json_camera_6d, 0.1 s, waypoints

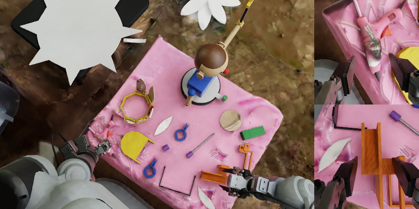R 230 259 1143, -47 4 88, 23 -96 17, 50. L -207 160 1211, 11 -11 99, 83 -53 -15, 46. Camera 1275, 0 -26 -97
{"right": {"position": [0.230, 0.259, 1.143], "rotation": [-0.854, -0.282, -0.436, 0.231, -0.958, 0.167], "gripper": 0.050}, "left": {"position": [-0.207, 0.160, 1.211], "rotation": [-0.540, -0.841, -0.033, 0.835, -0.530, -0.149], "gripper": 0.046}}

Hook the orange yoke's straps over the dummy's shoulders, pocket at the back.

{"right": {"position": [0.224, 0.262, 1.146], "rotation": [-0.853, -0.278, -0.442, 0.223, -0.959, 0.174], "gripper": 0.051}, "left": {"position": [-0.206, 0.161, 1.211], "rotation": [-0.540, -0.841, -0.029, 0.836, -0.531, -0.140], "gripper": 0.046}}
